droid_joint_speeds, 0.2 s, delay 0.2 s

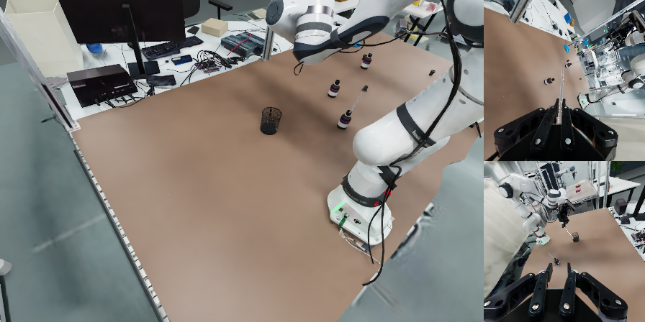R joints 0 18 23 -79 46 96 -72, 537 -113 504, -28 75 -60, 95 13 -29, 36. L joints -21 -14 16 -138 -65 112 51, 444 283 359, -1 -88 -48, -38 -44 81, 9. Camera -57 1143 755, 46 -46 -76, -63 -77 8

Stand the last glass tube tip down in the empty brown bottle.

[0.09, 0.24, 0.14, 0.06, 0.18, 0.22, -0.48, 0.59, -0.04, 0.12, 0.09, -0.02, -0.41, -0.24, 0.87, 1.00]
